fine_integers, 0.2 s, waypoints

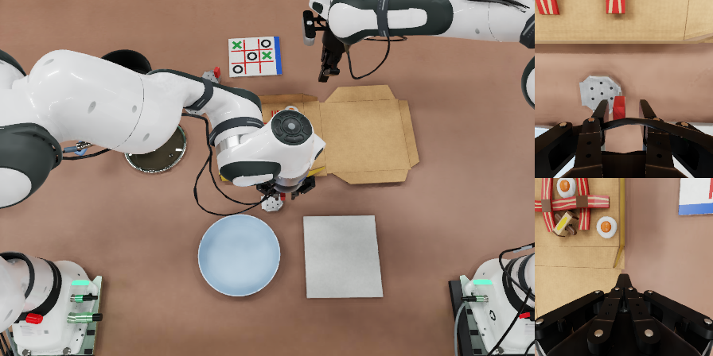R 544 -122 93, -19 17 -97, 98 5 -18, 0. L 225 -14 61, 0 0 -100, 4 -100 0, 34. Camera -108 16 1032, 36 1 -93, 0 -100 -1
54421,-12224,9291,-20077,-20733,173,7,22515,-1408,6133,-31384,-701,19,3420

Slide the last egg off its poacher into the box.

55592,-11398,8286,-20037,-20812,157,0,22714,-1808,6733,-31383,-695,32,3606
